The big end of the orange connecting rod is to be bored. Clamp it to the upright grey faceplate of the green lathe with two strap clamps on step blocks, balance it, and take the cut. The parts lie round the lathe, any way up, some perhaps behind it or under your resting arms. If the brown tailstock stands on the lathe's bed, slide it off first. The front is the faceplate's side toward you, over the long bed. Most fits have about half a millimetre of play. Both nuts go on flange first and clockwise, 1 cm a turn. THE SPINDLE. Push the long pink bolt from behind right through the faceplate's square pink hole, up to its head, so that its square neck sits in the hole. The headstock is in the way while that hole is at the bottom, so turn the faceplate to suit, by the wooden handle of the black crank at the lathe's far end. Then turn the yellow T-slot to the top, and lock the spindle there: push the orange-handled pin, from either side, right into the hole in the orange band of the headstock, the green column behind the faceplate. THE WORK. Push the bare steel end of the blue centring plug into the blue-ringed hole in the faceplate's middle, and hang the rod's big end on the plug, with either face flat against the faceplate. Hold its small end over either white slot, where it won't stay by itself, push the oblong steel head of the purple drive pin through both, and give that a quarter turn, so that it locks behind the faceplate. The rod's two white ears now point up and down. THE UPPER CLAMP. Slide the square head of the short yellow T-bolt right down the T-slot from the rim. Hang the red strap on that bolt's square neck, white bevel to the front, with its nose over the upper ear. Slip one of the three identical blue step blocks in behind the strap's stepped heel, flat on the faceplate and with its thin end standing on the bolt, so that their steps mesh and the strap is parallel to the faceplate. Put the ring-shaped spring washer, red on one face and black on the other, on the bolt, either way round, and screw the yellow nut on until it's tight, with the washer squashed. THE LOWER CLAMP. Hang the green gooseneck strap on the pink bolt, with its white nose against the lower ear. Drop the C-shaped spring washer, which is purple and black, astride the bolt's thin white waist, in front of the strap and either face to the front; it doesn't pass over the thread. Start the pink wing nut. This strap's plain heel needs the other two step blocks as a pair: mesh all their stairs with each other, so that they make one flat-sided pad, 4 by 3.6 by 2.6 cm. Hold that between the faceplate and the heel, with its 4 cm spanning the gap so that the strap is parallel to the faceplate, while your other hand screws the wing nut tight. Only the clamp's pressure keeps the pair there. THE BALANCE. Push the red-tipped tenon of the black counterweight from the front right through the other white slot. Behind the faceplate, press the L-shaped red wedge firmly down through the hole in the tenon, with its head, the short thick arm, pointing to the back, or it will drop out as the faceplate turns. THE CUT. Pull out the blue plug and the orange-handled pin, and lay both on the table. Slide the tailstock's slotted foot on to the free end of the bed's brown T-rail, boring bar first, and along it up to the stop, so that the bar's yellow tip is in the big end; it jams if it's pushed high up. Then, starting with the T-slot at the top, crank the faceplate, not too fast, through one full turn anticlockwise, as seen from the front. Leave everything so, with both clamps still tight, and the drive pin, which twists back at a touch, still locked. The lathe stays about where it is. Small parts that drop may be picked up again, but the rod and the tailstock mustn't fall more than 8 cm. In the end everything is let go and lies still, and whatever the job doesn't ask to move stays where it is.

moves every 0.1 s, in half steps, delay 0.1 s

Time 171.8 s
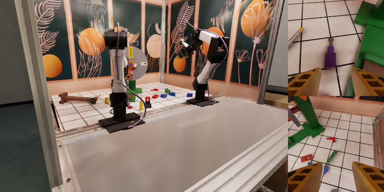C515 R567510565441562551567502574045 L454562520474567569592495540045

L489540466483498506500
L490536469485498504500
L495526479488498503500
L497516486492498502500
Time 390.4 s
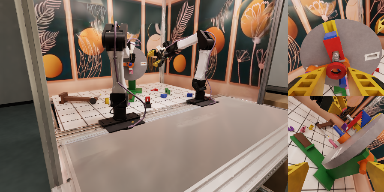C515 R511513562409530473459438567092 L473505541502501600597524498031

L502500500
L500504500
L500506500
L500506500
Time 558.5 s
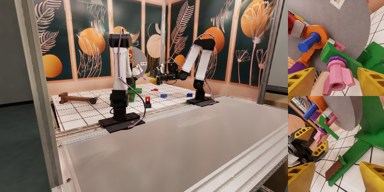C515 R506545540404511527527567569069 L474536541498495600561579505065

L504504499497508441500
L504504499497508441500
L504504499498508443500
L504504499498508443500
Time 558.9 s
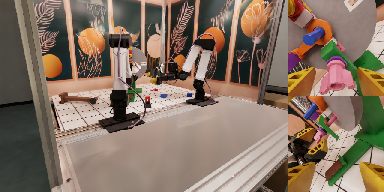C515 R506545540404511527527567569069 L474536541498495600579561504065

L504504499498510443500
L504504499497510441500
L506504499497510441500
L506504499497510441500
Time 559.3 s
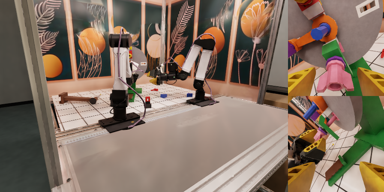C515 R506545540404511527527567569069 L474536541499495600592538503065

L506504500498510443500
L508504500498510443500
L508504500498510443500
L508504500498510443500
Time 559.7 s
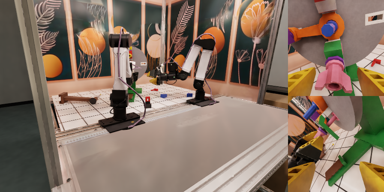C515 R506545540404511527527567569069 L474536541499495600599513502065

L508502500498510443500
L508502500498510443500
L508502500498510443500
L508502500498510443500
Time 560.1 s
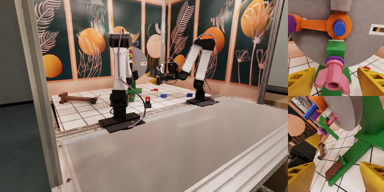C515 R506545540404511527527567569069 L474536541499496600599486500065

L508502500498510443500
L508502500498510443500
L508502498498510443500
L508502498498510443500
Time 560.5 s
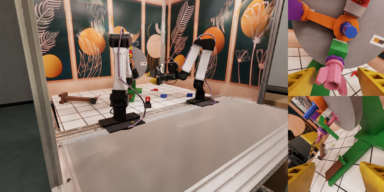C515 R506545540404511527527567569069 L473536541499496600592461499065

L508502498498510443500
L508502498498510445500
L508502498498510445500
L508502498498510445500
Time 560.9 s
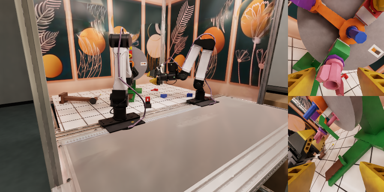C515 R506545540404511527527567569069 L473536541499496600577436498065

L508500498498510443500
L506500499498510443500
L506500499498510445500
L506500499498510445500
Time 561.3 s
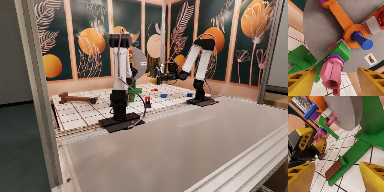C515 R506545540404511527527567569069 L473536541499496600560420497065

L506500499498510445500
L506500499498510445500
L506500499498508459500
L504500499497508474500
